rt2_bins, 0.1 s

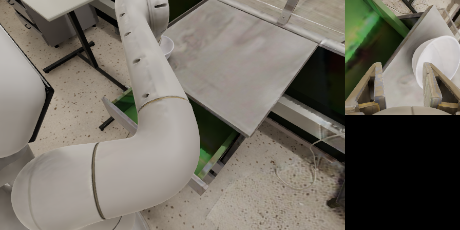R 520 172 90, 24 35 -91, 64 65 42, 59. Camera 199 -277 577, 36 38 -85, 72 -69 0

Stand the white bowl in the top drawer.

0 137 130 130 124 128 131 165
